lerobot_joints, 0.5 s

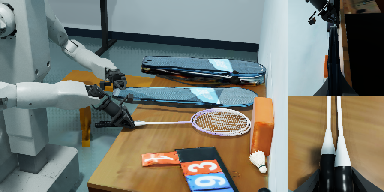R joints -49 -58 67 99 -83 -31 -24, 688 -240 14, 70 22 -68, 31 -95 1, 44. L joints 5 41 -31 -103 -56 -25 -5, 543 67 23, 53 -85 -1, 0 1 -100, 10. Torso joints -450. Camera 1167 -1696 881, -25 87 -43, 96 28 0
{"right_j1.pos": -48.6, "right_j2.pos": -57.5, "right_j3.pos": 66.6, "right_j4.pos": 98.6, "right_j5.pos": -82.6, "right_j6.pos": -30.8, "right_j7.pos": -23.7, "right_grip.pos": 49, "left_j1.pos": 5.4, "left_j2.pos": 40.8, "left_j3.pos": -31.4, "left_j4.pos": -103.1, "left_j5.pos": -55.6, "left_j6.pos": -25.3, "left_j7.pos": -5.3, "left_grip.pos": 11, "t1.pos": -450.0}

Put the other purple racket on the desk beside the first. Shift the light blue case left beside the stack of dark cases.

{"right_j1.pos": -48.6, "right_j2.pos": -57.4, "right_j3.pos": 66.6, "right_j4.pos": 98.6, "right_j5.pos": -82.6, "right_j6.pos": -31.1, "right_j7.pos": -23.9, "right_grip.pos": 0, "left_j1.pos": 4.4, "left_j2.pos": 41.9, "left_j3.pos": -30.8, "left_j4.pos": -101.5, "left_j5.pos": -55.1, "left_j6.pos": -26.8, "left_j7.pos": -7.8, "left_grip.pos": 0, "t1.pos": -450.0}
